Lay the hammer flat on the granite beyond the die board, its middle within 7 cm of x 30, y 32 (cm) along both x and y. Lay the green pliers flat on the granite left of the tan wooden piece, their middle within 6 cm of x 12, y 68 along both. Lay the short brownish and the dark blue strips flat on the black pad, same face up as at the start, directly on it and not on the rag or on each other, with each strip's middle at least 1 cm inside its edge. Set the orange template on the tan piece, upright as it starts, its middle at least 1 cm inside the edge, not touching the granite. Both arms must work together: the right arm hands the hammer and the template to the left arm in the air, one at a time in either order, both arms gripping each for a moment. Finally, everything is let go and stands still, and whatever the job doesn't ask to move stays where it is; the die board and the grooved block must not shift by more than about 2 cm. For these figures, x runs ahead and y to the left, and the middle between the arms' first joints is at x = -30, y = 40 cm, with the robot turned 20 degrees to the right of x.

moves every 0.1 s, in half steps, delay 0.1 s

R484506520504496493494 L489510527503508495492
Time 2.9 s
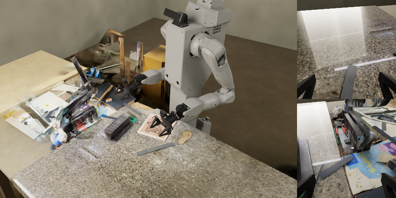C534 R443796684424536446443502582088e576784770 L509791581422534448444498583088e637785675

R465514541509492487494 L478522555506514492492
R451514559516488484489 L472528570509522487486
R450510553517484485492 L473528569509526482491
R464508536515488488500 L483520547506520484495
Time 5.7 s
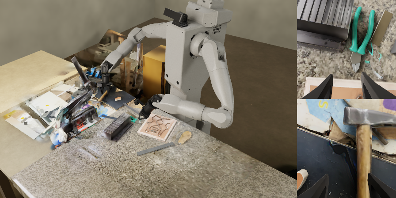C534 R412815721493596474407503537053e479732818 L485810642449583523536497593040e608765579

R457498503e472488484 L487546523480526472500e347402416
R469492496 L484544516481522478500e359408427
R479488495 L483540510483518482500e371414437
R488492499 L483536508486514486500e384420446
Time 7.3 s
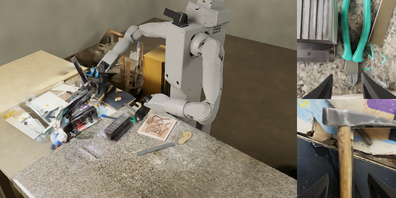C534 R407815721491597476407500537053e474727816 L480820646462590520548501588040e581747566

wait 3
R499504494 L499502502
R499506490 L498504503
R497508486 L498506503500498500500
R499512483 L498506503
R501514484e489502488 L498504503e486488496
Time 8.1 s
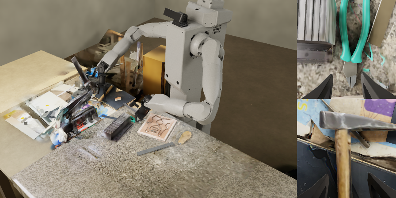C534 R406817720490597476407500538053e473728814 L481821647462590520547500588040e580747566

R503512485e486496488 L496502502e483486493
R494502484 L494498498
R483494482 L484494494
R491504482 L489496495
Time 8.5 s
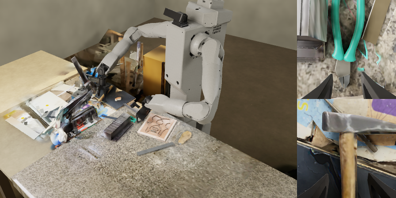C534 R405818718490597477408500538053e472729812 L482823648463591521547499588040e579746566

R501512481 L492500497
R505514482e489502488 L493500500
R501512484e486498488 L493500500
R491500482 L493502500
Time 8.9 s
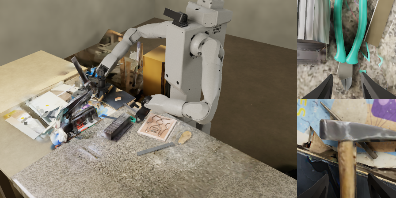C534 R406822716492597477407501538053e470730810 L481823648463591521547499588040e579746566

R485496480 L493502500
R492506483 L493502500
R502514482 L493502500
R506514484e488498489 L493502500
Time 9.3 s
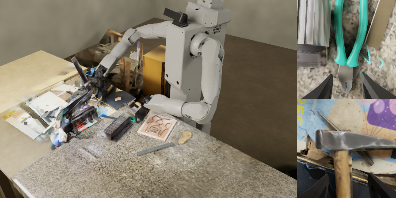C534 R404821714491597476408500538053e469731809 L480823648463591521547499588040e578747566

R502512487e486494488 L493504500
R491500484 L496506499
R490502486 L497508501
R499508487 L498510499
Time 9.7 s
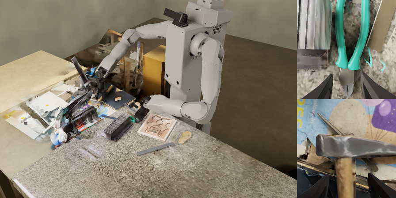C534 R403823713490597477408500538052e468731807 L479824648462590520547500588040e577747567

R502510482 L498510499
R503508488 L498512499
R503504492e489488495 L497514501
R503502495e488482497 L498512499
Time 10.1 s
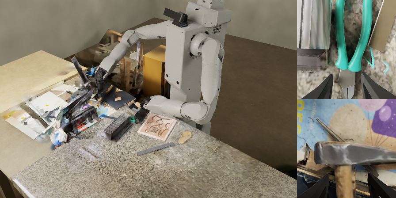C534 R403825711490597477407500538052e467732806 L479827648462590520547500588040e577748567

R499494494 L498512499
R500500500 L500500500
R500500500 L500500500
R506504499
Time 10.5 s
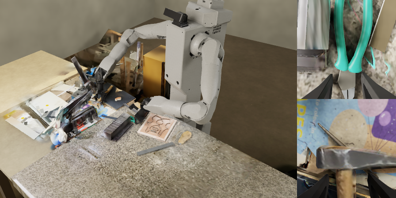C534 R402823710489596476408500538052e466730805 L479827648462590520547500588040e577748567

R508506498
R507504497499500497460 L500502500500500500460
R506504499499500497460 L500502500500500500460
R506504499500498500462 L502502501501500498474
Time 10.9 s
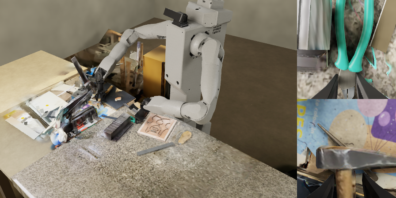C534 R403824709491596475407501538025e466730805 L479827648462590519547501588024e577748567

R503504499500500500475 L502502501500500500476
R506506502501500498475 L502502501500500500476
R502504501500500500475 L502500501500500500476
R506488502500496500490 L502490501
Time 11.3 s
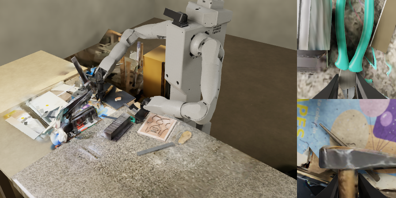C534 R403824709491596475407501537025e466729806 L479827648462590519547501588024e577748567

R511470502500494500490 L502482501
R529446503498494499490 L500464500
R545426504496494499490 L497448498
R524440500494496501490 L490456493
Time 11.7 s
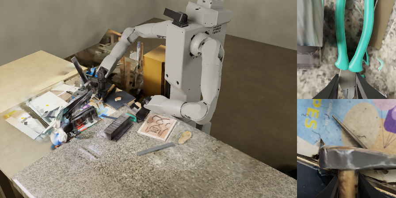C534 R411816710494596474406503533025e467726809 L482823650465591521548498588024e578748567

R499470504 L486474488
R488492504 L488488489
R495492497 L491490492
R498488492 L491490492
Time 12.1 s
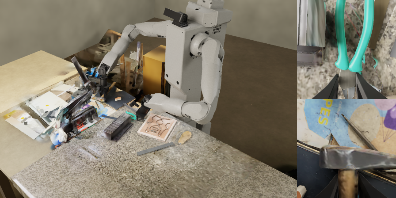C534 R410815712493596474406502534025e467723811 L481822650464591521548499588024e578747567

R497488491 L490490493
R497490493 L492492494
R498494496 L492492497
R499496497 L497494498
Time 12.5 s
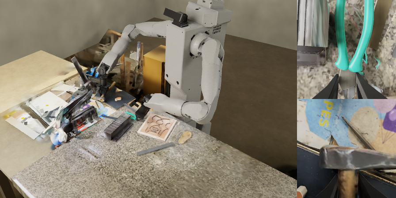C534 R410815711493596474406502534025e467723811 L480821649463591520547500588024e578747566

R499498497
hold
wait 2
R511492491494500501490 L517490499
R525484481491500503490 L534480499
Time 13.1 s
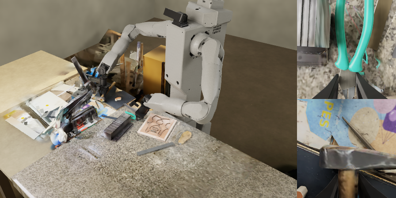C534 R411813709492596472406502534025e468723812 L481819649462590520547501588024e581746565

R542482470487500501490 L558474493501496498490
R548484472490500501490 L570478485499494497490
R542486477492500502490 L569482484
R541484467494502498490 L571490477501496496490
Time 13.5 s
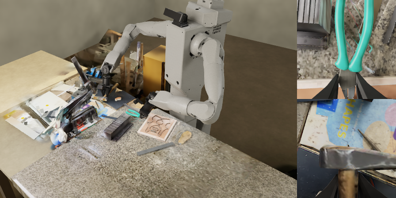C534 R419809702491593465406504534025e468722813 L492814646461590518544501590024e590743562

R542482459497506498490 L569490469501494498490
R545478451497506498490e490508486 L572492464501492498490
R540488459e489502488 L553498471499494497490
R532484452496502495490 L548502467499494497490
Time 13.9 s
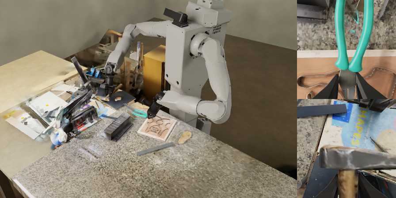C534 R427807696493593464407507537025e468724812 L503812640461591517540500591024e601739559

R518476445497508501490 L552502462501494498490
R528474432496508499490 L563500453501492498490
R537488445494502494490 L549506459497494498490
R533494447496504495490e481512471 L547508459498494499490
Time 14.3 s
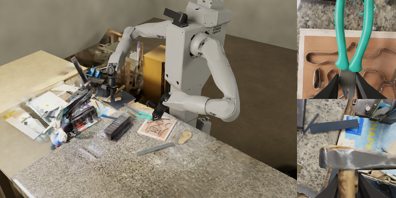C534 R432802684491592463409508542025e465728806 L512811631460591514536501593024e615733557

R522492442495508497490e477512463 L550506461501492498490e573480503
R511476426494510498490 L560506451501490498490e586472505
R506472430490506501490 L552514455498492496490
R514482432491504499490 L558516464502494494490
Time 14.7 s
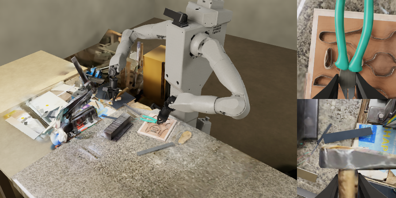C534 R433799673489591461412510547025e462731800 L521812623460591513531500595024e627727557

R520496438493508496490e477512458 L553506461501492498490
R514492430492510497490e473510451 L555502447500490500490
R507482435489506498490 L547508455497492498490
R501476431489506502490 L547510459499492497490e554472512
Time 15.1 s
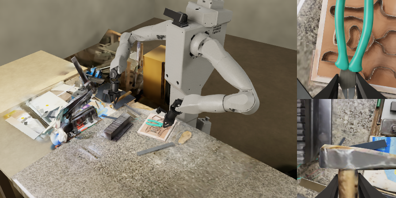C534 R437799664490590458415514550025e459735793 L529812614459591510525501597024e636721558

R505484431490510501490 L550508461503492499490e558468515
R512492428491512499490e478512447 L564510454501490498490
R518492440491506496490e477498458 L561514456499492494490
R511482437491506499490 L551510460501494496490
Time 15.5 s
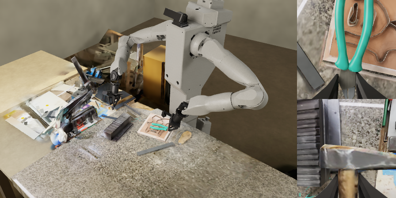C534 R439797652488588455418517555025e456738784 L539813607459591509520500598024e647712560

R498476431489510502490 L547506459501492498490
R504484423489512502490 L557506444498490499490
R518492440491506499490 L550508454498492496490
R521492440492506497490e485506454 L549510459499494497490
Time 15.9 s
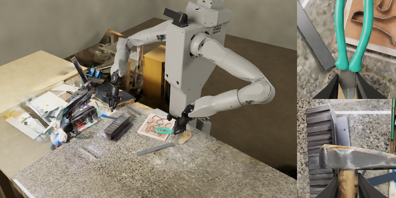C534 R440795640484585451421519559025e454741775 L546813597458590506515501599024e654704562

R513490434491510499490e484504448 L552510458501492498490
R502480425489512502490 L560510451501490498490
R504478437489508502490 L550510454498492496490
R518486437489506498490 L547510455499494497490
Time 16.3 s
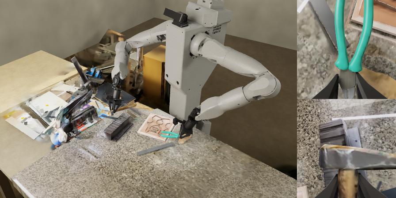C534 R441792629480583447425522563025e453743765 L555814589457590504509500600024e660697565

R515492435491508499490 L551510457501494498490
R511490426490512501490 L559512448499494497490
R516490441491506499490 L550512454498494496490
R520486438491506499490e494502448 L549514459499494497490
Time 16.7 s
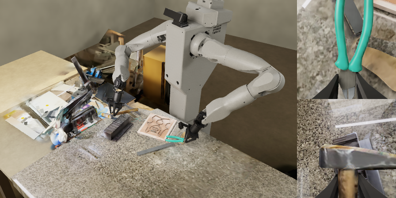C534 R442791618477580445429525566025e453746757 L562815580457590502506501600024e664692567

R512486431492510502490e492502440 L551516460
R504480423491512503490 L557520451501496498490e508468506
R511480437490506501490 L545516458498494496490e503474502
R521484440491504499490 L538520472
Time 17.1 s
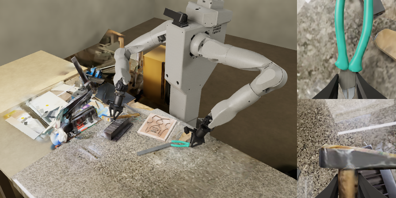C534 R445788606473577442433528569025e452748745 L569817572456590500504502600024e666688568

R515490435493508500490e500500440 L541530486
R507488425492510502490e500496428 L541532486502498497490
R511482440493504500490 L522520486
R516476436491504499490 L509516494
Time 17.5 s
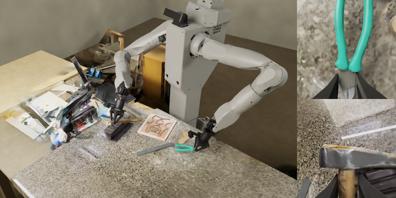C534 R445787596470575442436529571025e453748736 L574821570458591500502501600024e666687568

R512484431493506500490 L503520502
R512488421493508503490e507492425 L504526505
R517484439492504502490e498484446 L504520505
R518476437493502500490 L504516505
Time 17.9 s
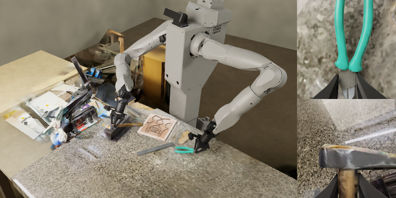C534 R448787585467573441439531573025e454748725 L573823569457590500502501600024e665689568

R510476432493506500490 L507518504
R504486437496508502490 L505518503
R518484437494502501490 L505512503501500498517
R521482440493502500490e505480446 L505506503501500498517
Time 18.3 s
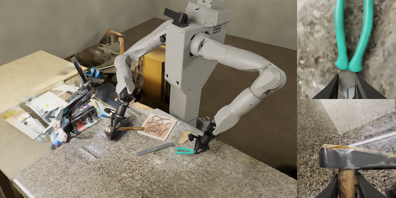C534 R448784574465572441441532574025e455746715 L574825569457590500502501600024e664690567

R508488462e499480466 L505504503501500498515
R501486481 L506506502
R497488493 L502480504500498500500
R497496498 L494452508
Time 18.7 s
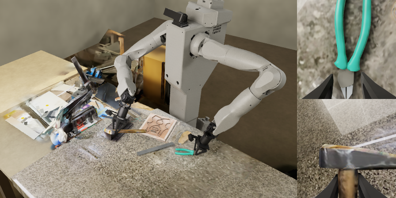C534 R450783570464571440442534574025e456744710 L573823571456590501502500600039e665689568

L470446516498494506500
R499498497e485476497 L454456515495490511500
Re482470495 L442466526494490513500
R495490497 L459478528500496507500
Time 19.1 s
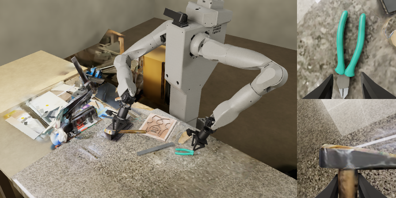C534 R451783569465571440442534574025e455743710 L565815574451587494496504600039e665688568

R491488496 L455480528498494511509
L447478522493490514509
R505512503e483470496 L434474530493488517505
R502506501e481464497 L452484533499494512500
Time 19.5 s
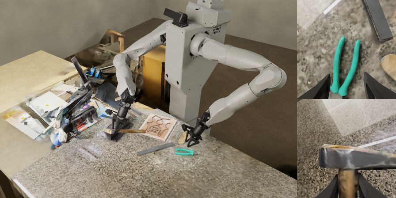C534 R451784569464571439442534574025e454740709 L556810576445582487489509599047e664691567

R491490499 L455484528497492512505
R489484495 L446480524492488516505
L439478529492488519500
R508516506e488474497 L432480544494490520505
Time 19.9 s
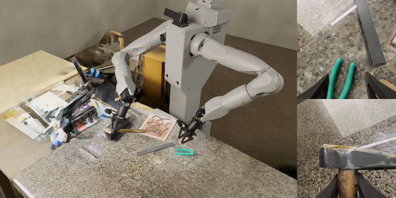C534 R450783569464570439442534574025e451736709 L544805580436573476478513597053e659699564

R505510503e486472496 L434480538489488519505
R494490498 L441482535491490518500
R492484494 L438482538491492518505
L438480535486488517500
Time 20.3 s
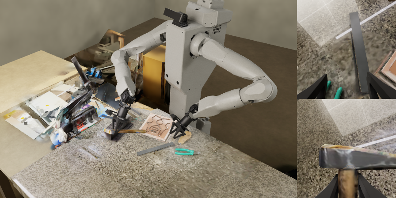C534 R449781569463570439442535574025e450734709 L534801584431563464468518593058e653709562

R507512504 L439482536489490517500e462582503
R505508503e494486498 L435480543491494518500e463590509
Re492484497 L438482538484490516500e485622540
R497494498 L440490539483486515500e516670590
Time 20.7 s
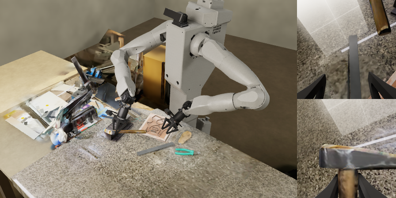C534 R450783569464571439442534574025e450733709 L522795588426551455461522589060e647722563

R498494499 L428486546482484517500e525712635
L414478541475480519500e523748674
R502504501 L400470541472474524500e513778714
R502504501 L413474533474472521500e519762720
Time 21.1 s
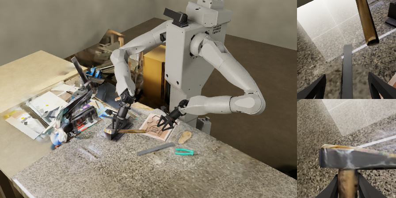C534 R450783569464571439442534574025e450732708 L513793594423544454461524589060e645736569

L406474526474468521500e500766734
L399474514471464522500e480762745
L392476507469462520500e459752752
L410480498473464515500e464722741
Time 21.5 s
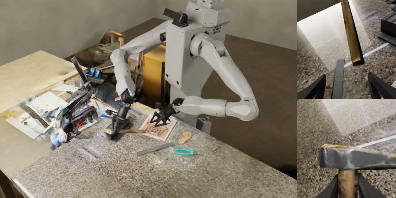C534 R450783569464571439442534574025e449732708 L504790598421536451458527587060e643752579

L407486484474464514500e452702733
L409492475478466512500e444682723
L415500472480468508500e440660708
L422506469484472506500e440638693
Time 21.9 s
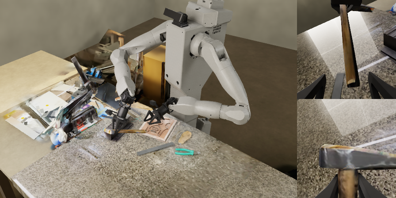C534 R450783569464571439442534574025e449732708 L494787598422526443450530581060e639768594

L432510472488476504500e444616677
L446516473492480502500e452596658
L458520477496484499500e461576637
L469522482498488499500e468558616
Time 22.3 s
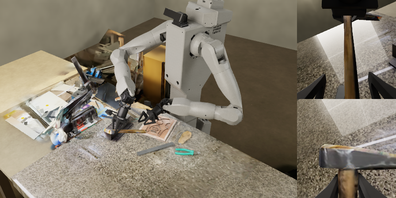C534 R450783569464571439442534574025e449732708 L486786594426520436443533575060e633780611

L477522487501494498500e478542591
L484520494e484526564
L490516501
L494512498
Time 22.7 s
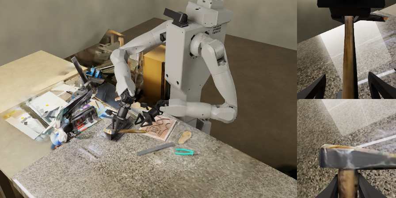C534 R450783569464571439442534574025e449732708 L482788592428521434441533574060e630787624

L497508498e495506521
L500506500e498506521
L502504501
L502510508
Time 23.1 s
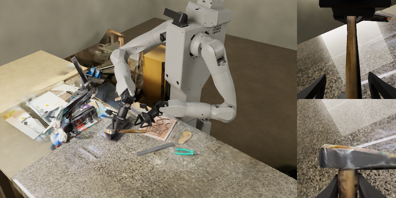C534 R450783569464571439442534574025e449732708 L482788590428520433441534573060e629787626

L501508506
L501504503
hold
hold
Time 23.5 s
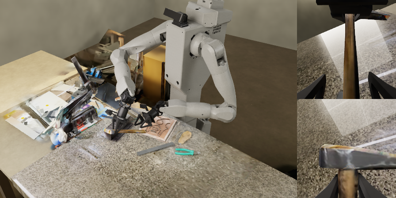C534 R450783569464571439442534574025e449732708 L482788591428521433441534574060e629787626

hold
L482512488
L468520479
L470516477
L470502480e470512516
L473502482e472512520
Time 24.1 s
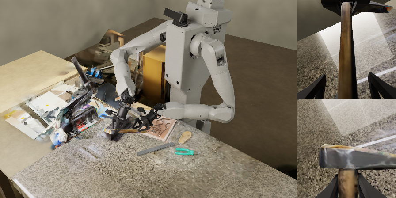C534 R450783569464571439442534574025e449732708 L477793587428522434442534574060e625789626

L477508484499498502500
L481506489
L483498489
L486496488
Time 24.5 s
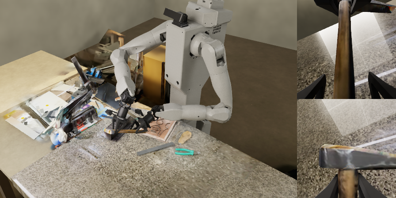C534 R450783569464571439442534574025e449732708 L475795585429522433442535574060e622790628

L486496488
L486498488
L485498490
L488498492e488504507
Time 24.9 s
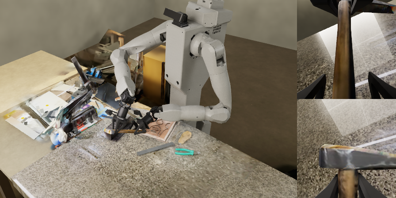C534 R450783569464571439442534574025e449732708 L473796583429522433442535574060e620790627

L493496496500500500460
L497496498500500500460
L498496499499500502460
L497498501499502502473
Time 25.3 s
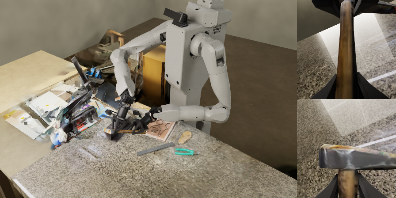C534 R449783570463571440443534575025e449732709 L472795582429522433442535573027e619790628

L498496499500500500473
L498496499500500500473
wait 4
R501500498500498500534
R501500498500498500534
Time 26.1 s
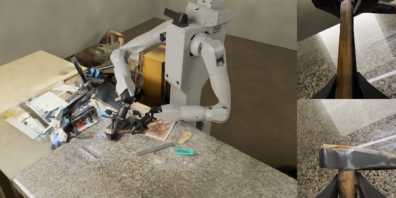C534 R449783569464571439442534574029e449732709 L472795582429522433442535573027e619790628

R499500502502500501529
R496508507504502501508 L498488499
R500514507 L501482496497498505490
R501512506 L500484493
